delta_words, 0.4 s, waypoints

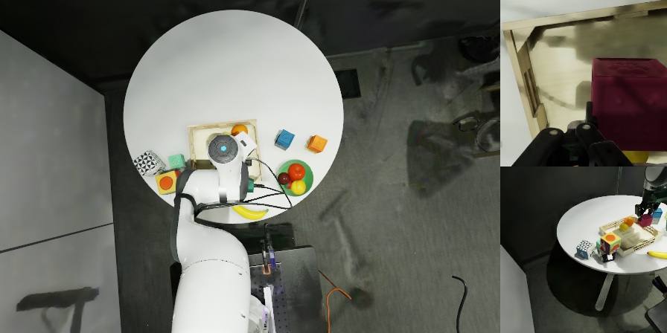R -60 858 93, -1 100 0, -100 -1 4, 53. Camera 1020, 1 100 10, 100 -1 0

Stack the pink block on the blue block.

R right 96 up 31 away 49 tipnear 1 ccw 31 close 40
